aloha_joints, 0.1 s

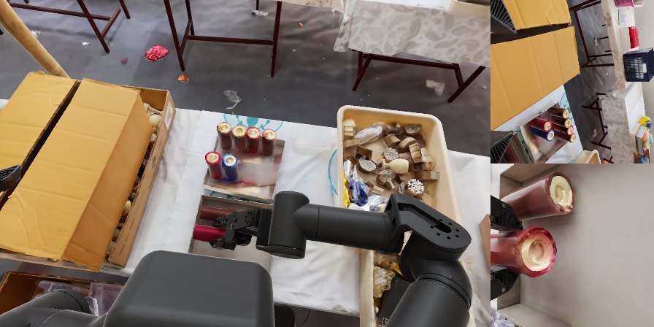R joints -71 -35 95 -124 119 -51 -2, 266 73 61, -2 56 -83, -100 -6 -1, 42. L joints 64 49 120 -135 84 76 -42, 266 435 446, 75 -32 -58, -39 -92 1, 108. Camera 99 -52 923, 44 9 -89, 20 -98 0
[1.119, 0.853, 2.101, -2.363, 1.467, 1.319, -0.738, 1.00, -1.238, -0.617, 1.655, -2.170, 2.083, -0.892, -0.036, 0.39]

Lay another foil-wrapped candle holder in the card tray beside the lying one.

[1.119, 0.853, 2.101, -2.363, 1.467, 1.319, -0.738, 1.00, -1.204, -0.598, 1.692, -2.123, 2.133, -0.855, -0.046, 0.24]
